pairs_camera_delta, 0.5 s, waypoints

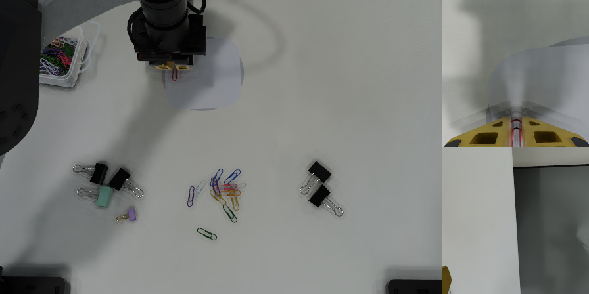R 363 -147 443, 2 -16 99, 100 -1 -2, 94. L -70 -129 757, 1 33 94, 100 1 -1, 7. Camera 695, -1 -31 -95

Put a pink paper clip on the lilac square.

L: position x=+1 y=-1 z=+0 rotation rx=+0.5 ry=+0.2 rz=+0.0 grip=+13
